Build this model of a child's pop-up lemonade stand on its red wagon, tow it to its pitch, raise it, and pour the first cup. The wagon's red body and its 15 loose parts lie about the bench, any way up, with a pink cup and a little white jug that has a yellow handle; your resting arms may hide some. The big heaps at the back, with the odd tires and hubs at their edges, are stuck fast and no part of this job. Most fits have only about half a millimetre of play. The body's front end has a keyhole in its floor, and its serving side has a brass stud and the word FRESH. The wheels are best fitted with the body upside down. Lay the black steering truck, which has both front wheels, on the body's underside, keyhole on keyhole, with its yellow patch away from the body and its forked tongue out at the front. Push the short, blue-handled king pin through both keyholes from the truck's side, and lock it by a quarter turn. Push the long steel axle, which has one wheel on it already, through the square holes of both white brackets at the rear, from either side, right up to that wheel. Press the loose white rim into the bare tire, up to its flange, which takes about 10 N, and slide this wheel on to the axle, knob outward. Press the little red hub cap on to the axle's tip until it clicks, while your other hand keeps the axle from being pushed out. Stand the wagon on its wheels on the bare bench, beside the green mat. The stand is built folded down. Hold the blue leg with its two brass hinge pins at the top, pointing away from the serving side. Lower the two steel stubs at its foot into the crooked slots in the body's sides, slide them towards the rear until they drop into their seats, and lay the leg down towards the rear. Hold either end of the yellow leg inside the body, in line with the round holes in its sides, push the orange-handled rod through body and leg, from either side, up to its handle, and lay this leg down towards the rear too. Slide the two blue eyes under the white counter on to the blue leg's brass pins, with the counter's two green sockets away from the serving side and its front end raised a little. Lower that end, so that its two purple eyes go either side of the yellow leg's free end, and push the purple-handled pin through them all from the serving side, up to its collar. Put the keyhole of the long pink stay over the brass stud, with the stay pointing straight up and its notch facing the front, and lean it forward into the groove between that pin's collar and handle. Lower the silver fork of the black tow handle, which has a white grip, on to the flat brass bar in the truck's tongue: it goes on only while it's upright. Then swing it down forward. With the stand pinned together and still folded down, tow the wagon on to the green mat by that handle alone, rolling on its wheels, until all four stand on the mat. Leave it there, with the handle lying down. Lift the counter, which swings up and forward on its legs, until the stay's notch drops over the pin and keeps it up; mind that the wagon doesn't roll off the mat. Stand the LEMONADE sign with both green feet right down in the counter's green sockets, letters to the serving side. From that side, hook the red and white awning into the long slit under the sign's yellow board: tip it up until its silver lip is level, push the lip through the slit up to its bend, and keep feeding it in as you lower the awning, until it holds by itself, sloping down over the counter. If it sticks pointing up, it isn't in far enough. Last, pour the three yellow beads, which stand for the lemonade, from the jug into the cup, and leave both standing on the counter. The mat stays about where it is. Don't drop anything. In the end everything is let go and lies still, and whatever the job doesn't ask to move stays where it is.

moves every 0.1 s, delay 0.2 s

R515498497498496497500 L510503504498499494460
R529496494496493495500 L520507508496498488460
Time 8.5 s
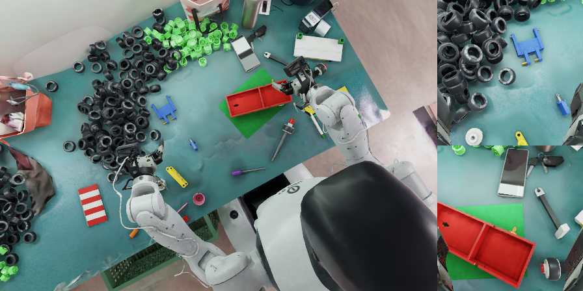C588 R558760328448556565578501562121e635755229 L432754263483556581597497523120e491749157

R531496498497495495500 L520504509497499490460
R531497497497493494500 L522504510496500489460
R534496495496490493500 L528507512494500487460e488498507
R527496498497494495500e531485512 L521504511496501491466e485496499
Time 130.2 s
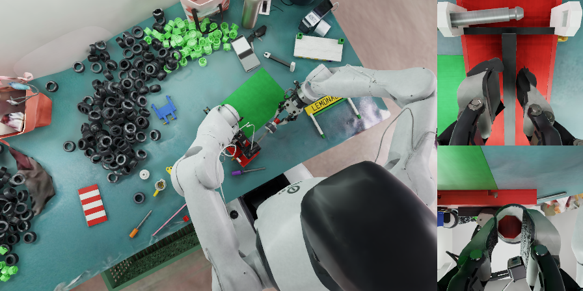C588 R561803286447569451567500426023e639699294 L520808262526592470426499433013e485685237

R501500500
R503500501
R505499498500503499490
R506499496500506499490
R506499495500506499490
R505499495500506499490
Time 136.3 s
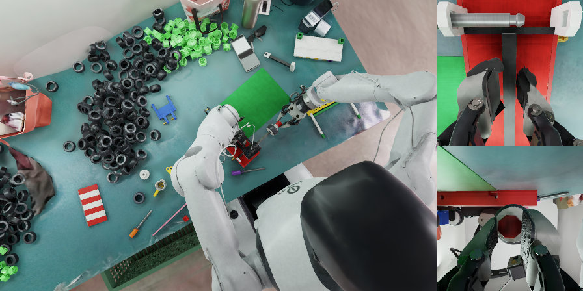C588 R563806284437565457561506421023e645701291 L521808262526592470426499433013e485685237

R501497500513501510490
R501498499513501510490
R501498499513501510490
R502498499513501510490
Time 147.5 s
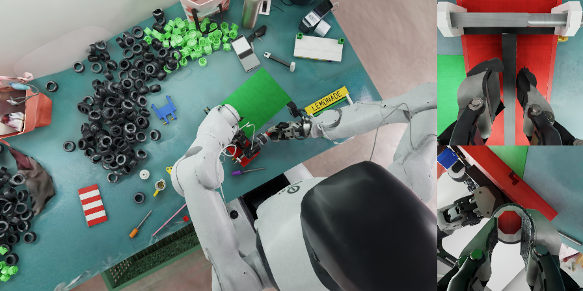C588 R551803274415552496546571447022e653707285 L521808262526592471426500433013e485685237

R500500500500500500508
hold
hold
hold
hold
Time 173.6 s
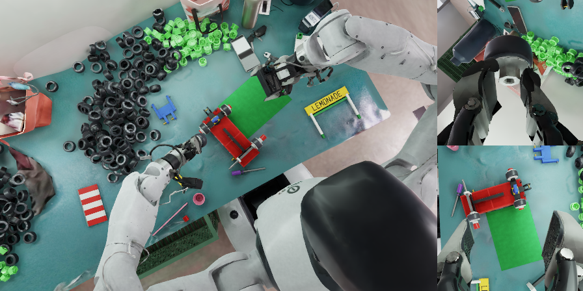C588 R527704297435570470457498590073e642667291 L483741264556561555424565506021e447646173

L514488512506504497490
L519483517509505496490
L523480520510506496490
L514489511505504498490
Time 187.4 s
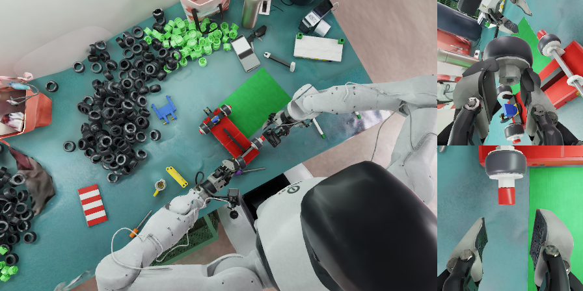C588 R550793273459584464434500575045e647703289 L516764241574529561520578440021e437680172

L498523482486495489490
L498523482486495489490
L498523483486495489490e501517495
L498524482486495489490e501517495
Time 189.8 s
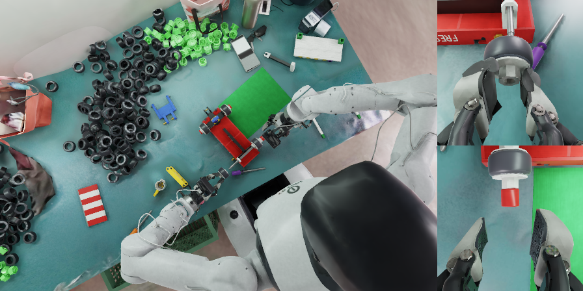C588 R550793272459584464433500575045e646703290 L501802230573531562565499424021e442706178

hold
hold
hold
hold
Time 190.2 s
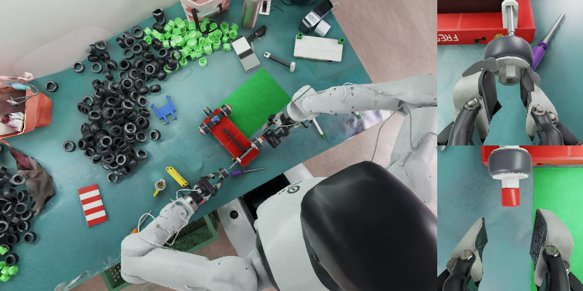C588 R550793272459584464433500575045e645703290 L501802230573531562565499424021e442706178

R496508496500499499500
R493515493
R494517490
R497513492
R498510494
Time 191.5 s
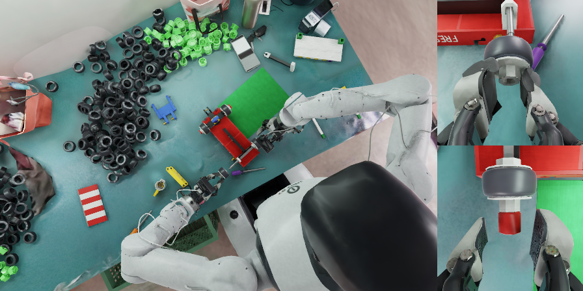C588 R545802268460584464433500574045e639708291 L502802230573530562565499424021e442706178

R501503498500499499460
R501501499500500500470
R501501499500500500478
R501501499500500500478
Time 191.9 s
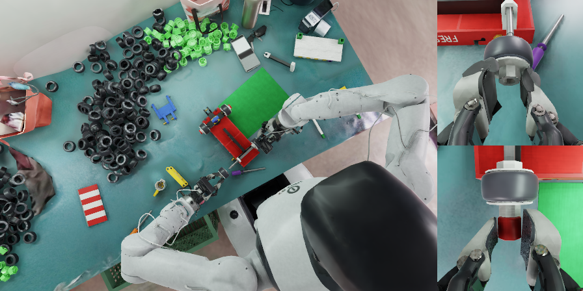C588 R545803268460584464433500574023e638709291 L502802230573530562565499424021e442706178

R501501499499500500478
hold
hold
hold
hold
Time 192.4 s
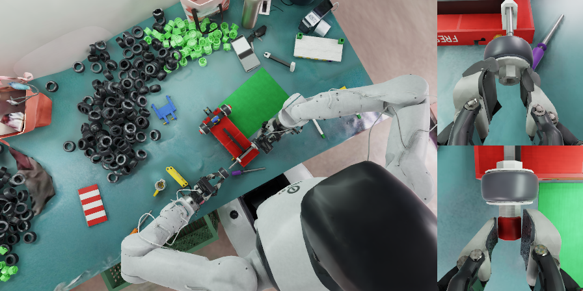C588 R545803267460584463433500574023e638709291 L502802230573530562565499424021e442706178

L503501501
L505501503499500500490
L505501503
L502500502
L500500502
hold
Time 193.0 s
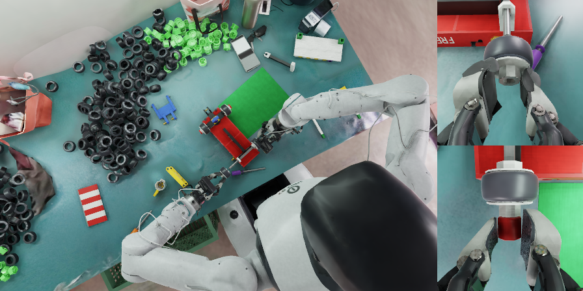C588 R545803267460584463433501574023e638709291 L503802230573531561565498424021e442706178

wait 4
L500499501500501501490
L499499501
hold
hold
hold
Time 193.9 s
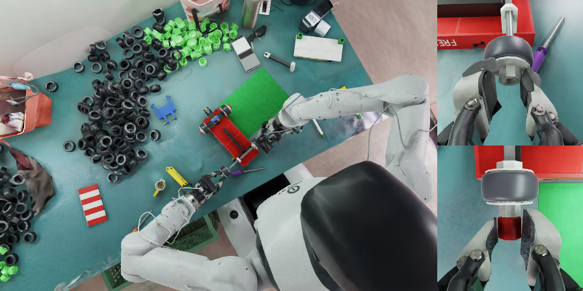C588 R545803267460584463433501574023e638709291 L503802231573531561564499423021e442706179

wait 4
L502500501
L503500501
L504499502
L504499503
L504500504
L504500504
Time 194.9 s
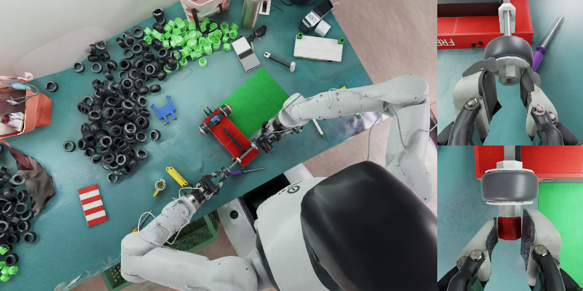C588 R545803267460584463433501574023e638709291 L504802231573532560564499423021e442706179

L504500504
L500500500
hold
hold
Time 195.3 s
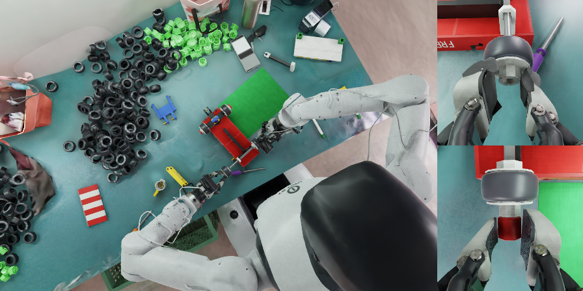C588 R545803268460584463433501574023e638709291 L505802232573531560564499423021e442706179

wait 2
L499501499
L497501497
L498502498
L499504499499499501490
L500503500
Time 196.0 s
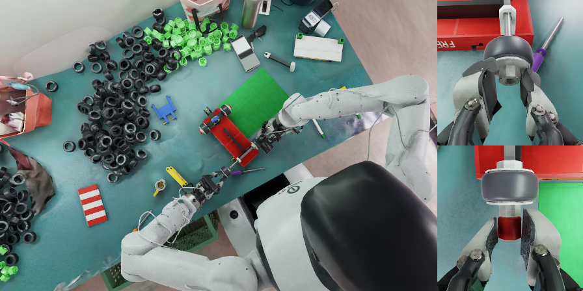C588 R545803267460584463433501574023e638709291 L504802231573532561564499423021e442706179

hold
hold
hold
L502500501
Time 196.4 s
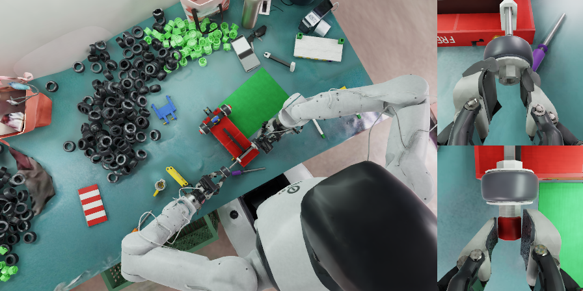C588 R545803267460584463433501574023e638709291 L503803231572533561565499424021e442706179

L503500502
L504500503
L504500503
L504499504
L500500500
L500500500500500500490
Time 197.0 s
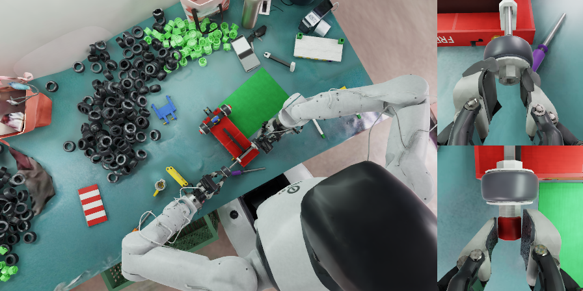C588 R545803267460584463433501574023e638709291 L504804231572533561565499424021e443706179

hold
hold
hold
hold
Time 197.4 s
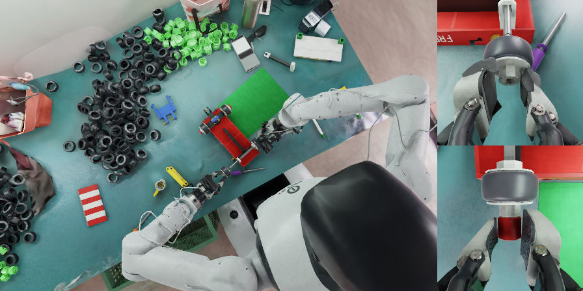C588 R545803267460584463433501574023e638709291 L504804231572533561565499424021e443706179

L499499500
L498499499
L499498500
L500497501
L500497500501501500490
L499496499
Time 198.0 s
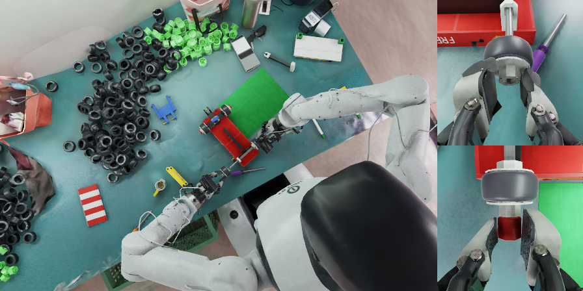C588 R545803267460584463433501574023e638709291 L504803232572533561565499424021e442706179

L498498500
L499499500
hold
hold
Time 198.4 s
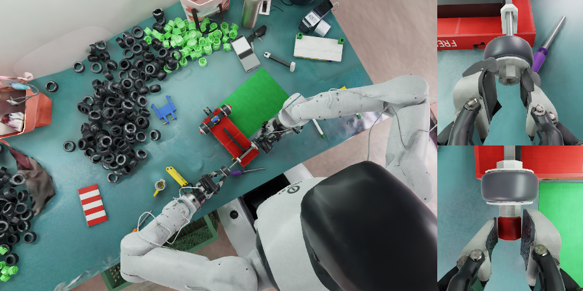C588 R545803267460584463433501574023e638709291 L504802232572532561564500423021e442705179

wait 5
L500501499
hold
L500501498500499499490
L500502498
hold
hold
hold
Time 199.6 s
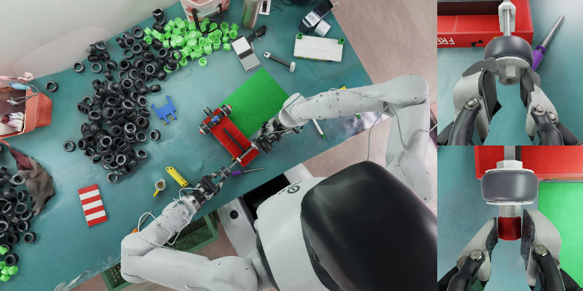C588 R545803267460584463433501574023e638709291 L504802231572532561565499424021e442706178

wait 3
L500499501
L501498502
L502499503
L502499503
L503499503
L503499502
L500500500
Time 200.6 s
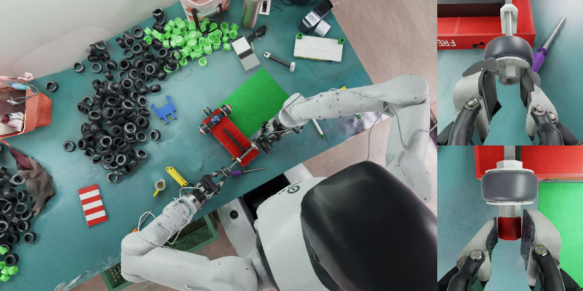C588 R545803267460584463433501574023e638709291 L504802232572532561565499424021e442706179

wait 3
L501500500
L501501500
L502501500
L502501501
L503500502
L504500502
L504500503
L505499504
L504499503
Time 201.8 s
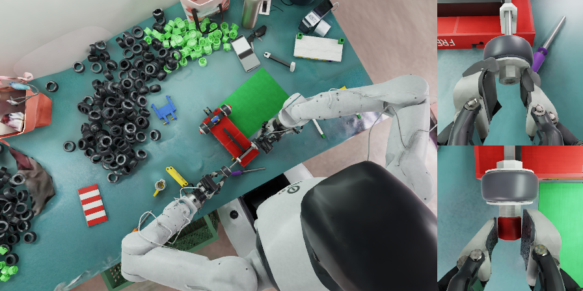C588 R545803267460584463433501574023e638709291 L505802232572532561565499424021e443706179

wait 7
L502500502
L504500504
L504500504
L504500504
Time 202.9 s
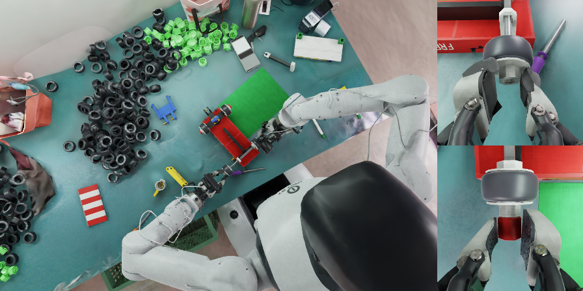C588 R545803267460584463433501574023e638709291 L506802233572532561565499424021e443706180

L505499505
L505498504
L500500500
L500500500
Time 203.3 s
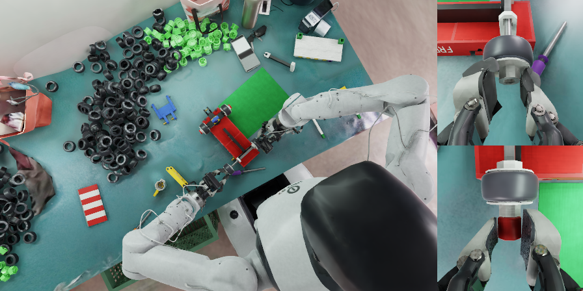C588 R545803267460584463433501574023e638709291 L507802234572532562565499424021e443707180

hold
hold
hold
L500500500498500502490
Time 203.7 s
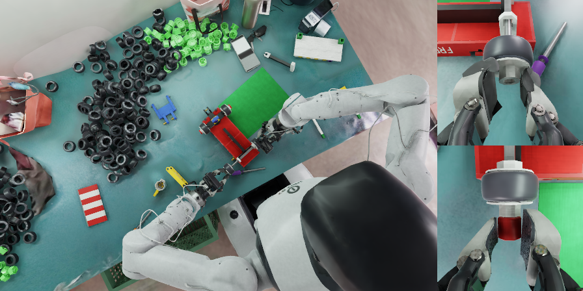C588 R545803267460584463433501574023e638709291 L507802234572532562565499424021e443706180

L500499500497500503490
L500499500497500503490
L499499499497501503490
L500499500
L501499502
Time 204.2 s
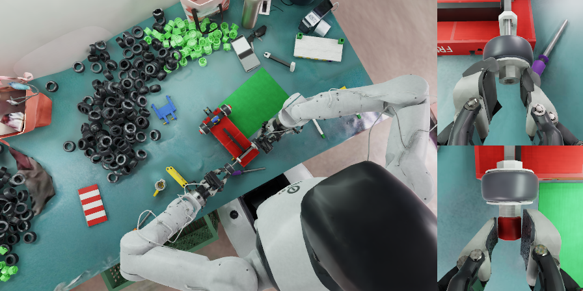C588 R545803267460584463433501574023e638709291 L507802234571537560565499424021e442704180

L502500502
L503500502
L503500502
L503500502
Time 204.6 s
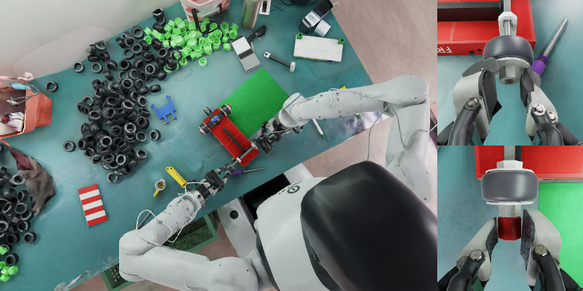C588 R545803267460584463433501574023e638709291 L508802235571538559565499424021e442703180

L504500504
L505500505
L504500503
L503500503
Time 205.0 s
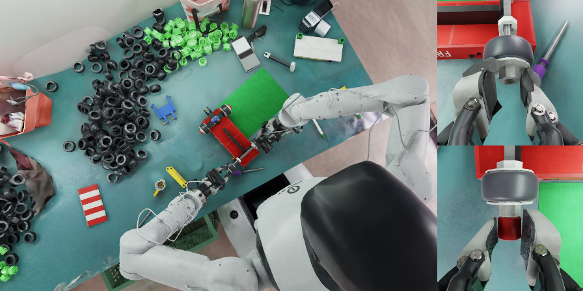C588 R545803267460584463433501574023e638709291 L510802236571538559564499423021e442704181

L505500504
L504500503
L504500503
L505500504
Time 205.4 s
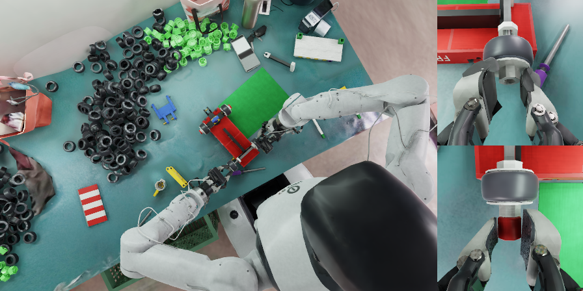C588 R545803267460584463433501574023e638709291 L511802237571538559564499424021e442704182

L504500503
L504500503
L505500504
L504500503
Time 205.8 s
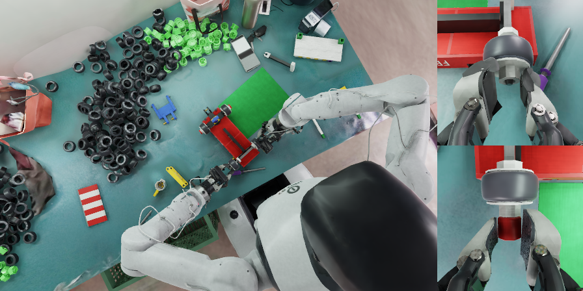C588 R545803267460584463433501574023e638709291 L512802239571538559564499424021e443705183

L502500502
L502500502
L503500502
L503500502
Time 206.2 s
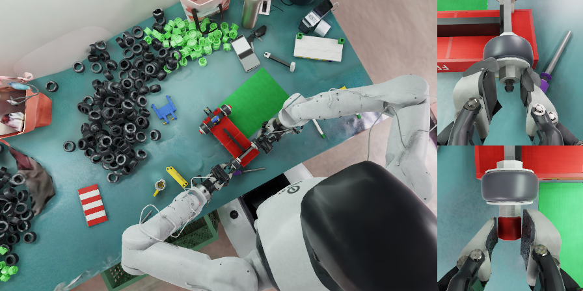C588 R545803267460584463433501574023e638709291 L514802240571538559564499423021e443705184

L502500502
hold
Le500501495
Le500501495
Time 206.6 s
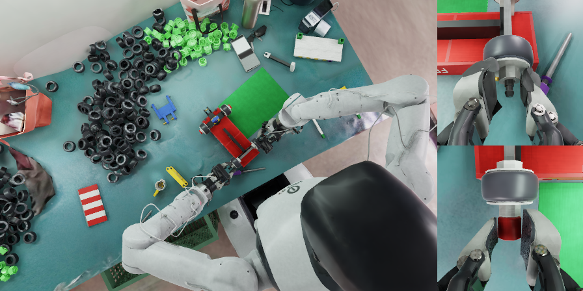C588 R545803267460584463433501574023e638709291 L514802240571538559564499424020e443705184

hold
hold
hold
L500500499
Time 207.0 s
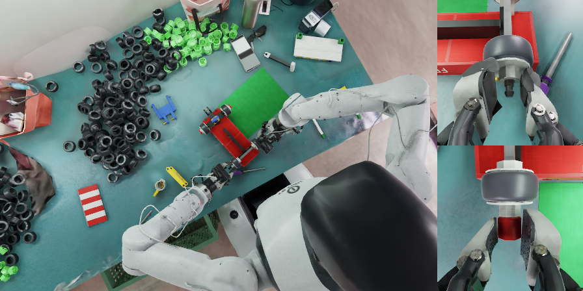C588 R545803267460584463433501574023e638709291 L514802240571538559565499424020e443706183

L499500498
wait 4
L499501499
hold
hold
hold
L500501500500500500514
L500501500500500500512
L500501500500500500510
hold
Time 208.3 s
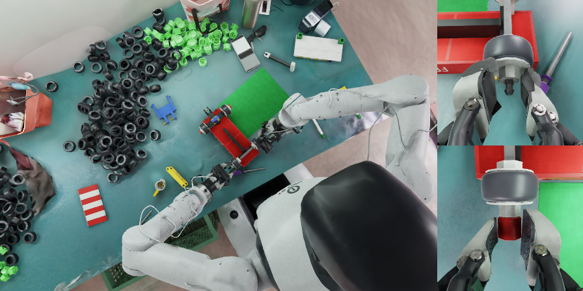C588 R545803267460584463433501574023e638709291 L514802240571538559565499424030e443706183

hold
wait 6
L492494489499499499500
L484488478497499498500
L484490480497499498500
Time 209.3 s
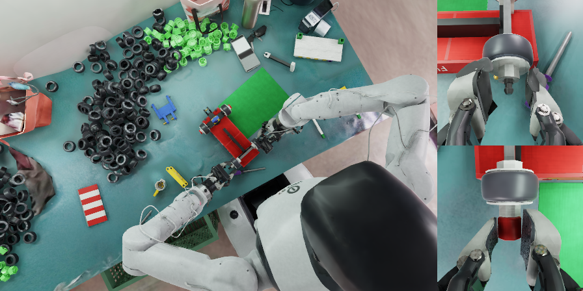C588 R545803267460584463433501574023e638709291 L513801239571538559565498424031e442705181

L496490479493499494513
L506489471488499490513
L509490469486498488508
L511491472486498488500e498496481
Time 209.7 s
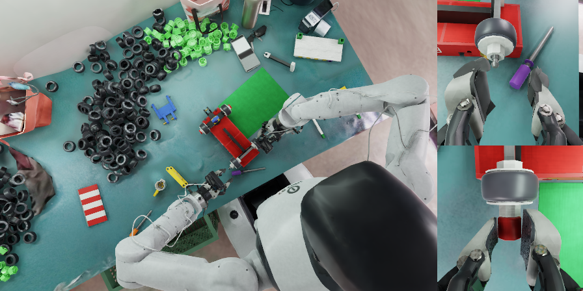C588 R545803267460584463433501574023e638709291 L511797228574538556565484426042e440700175

L512491474486498488500e499497481
L512491475486497488500
L512491477487497488500
L512491477486498488500
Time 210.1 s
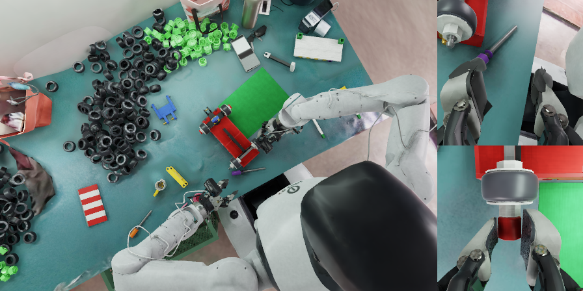C588 R545803267460584463433501574023e638709291 L515794217579535551562457434043e439698169

L512491477486498488500
L512491478486497488500
L512489478486495488500
L512488478487494488500
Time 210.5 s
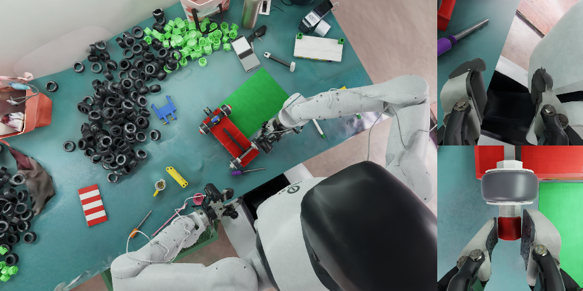C588 R545803267460584463433501574023e638709291 L520790208583531547554435447043e439697166

L510487481487493488500
L508487484486493488500e501497482
L507488487487493489500e501497483
L505488491488492489500
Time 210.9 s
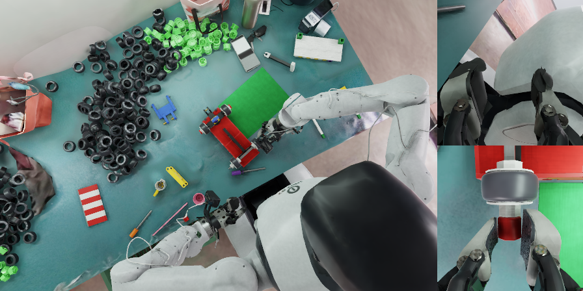C588 R545803267460584463433501574023e638709291 L524786200583526549545417467043e440697162

L504489494487492489500
L502491495487491490500
L499492500488489491500
L498493503488488492500
